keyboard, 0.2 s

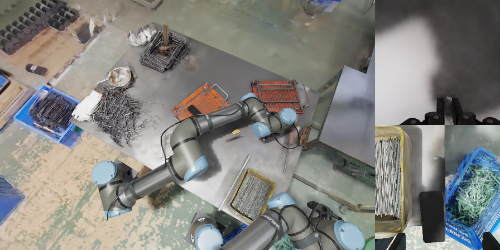R 459 944 -94, 0 100 0, 87 0 -50, 88. L 459 1123 360, 0 100 0, 100 0 2, 13. Camera 1150, 0 93 37, 100 0 0

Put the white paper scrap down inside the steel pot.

L> a21 r24 w10 x13
